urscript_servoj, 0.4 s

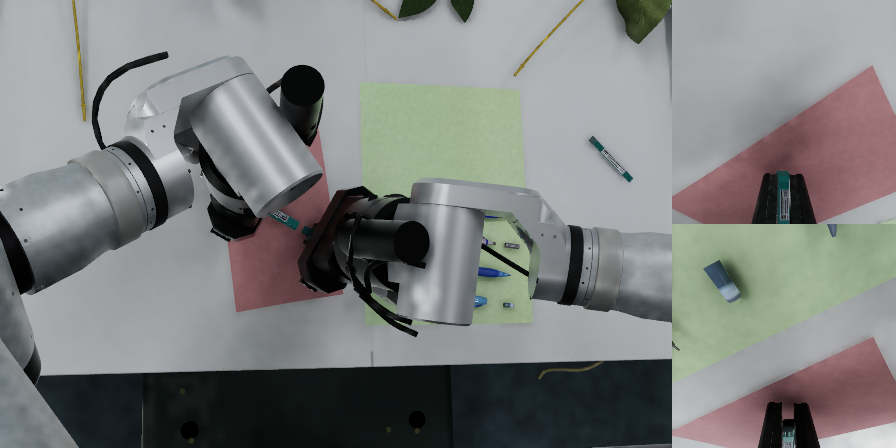R joints -52 -18 76 -80 -28 55 114, 249 62 21, 14 27 -95, -88 48 1, 8. L joints -50 40 -63 -85 51 65 -27, 289 136 30, -4 -8 -100, 87 -49 0, 8. Camera 142 201 860, 14 -19 -97, -1 -98 19
servoj([-0.9154, -0.3133, 1.3252, -1.4035, -0.4810, 0.9603, 1.9863]) # right
rq_move(231) # right
servoj([-0.8754, 0.7066, -1.0947, -1.4852, 0.8970, 1.1289, -0.4792]) # left
rq_move(231) # left

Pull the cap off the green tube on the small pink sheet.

servoj([-0.9200, -0.3270, 1.3426, -1.4165, -0.4834, 0.9570, 1.9966]) # right
rq_move(241) # right
servoj([-0.8754, 0.7059, -1.0947, -1.4839, 0.8981, 1.1271, -0.4792]) # left
rq_move(255) # left
